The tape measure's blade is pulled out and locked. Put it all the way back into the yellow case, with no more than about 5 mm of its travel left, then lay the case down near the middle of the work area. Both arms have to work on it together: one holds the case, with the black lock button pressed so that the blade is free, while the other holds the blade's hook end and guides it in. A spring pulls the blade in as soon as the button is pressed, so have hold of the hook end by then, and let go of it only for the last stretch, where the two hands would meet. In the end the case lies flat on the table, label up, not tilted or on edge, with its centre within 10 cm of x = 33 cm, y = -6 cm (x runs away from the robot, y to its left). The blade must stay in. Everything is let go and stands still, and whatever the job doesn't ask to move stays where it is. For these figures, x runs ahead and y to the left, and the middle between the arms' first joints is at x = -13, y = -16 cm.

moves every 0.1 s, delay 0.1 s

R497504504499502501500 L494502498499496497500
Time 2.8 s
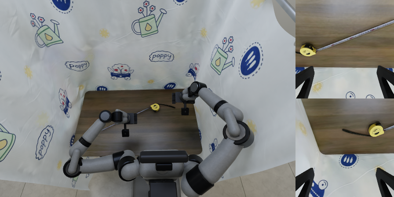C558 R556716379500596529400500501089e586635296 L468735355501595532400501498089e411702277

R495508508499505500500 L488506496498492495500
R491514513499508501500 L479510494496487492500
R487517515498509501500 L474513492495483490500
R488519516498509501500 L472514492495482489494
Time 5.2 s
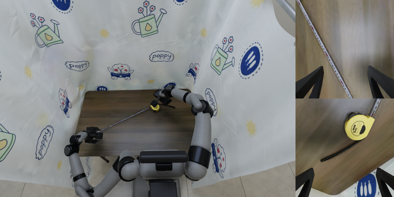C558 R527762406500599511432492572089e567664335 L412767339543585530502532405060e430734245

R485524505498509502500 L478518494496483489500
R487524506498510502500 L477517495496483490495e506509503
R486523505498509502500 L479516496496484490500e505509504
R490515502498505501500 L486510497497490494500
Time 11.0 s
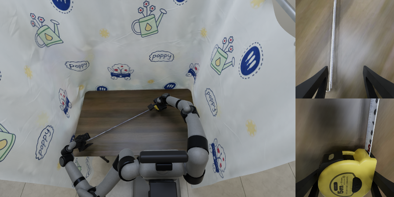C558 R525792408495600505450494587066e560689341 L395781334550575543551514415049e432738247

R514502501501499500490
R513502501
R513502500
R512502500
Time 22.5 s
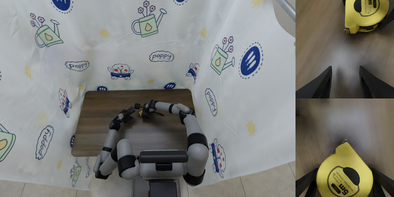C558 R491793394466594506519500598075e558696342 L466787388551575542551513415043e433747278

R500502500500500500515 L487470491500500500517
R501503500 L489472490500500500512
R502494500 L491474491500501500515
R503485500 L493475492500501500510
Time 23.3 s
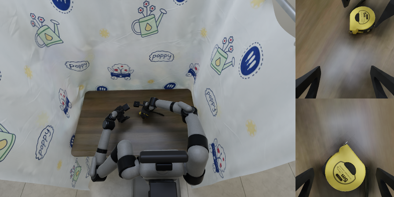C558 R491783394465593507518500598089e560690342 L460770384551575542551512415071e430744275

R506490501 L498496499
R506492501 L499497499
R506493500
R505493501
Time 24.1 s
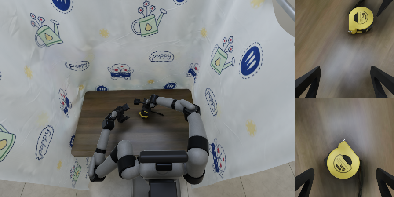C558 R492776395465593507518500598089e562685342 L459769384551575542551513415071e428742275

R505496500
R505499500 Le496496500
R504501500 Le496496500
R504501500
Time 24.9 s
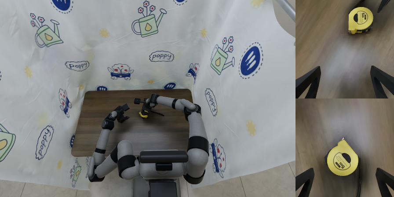C558 R492775395466594506519500598089e563684342 L460769384551575542551513415071e428742274

hold
hold
hold
hold
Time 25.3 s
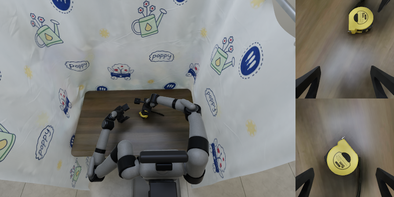C558 R493775395466594506519500598089e563684342 L460769384551575542551513415071e428742274

hold
hold
hold
hold
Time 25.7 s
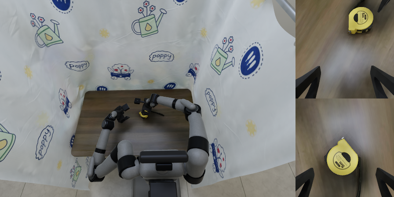C558 R493775395466594506519500598089e563684342 L460769384551575542551513415071e428742274

hold
hold
hold
hold
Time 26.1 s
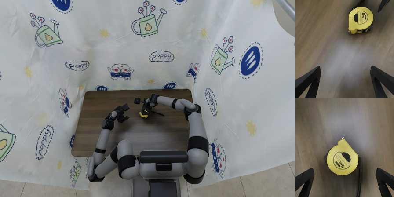C558 R493775395466594506519500598089e563684342 L460769384551575542551513415071e428742274

done
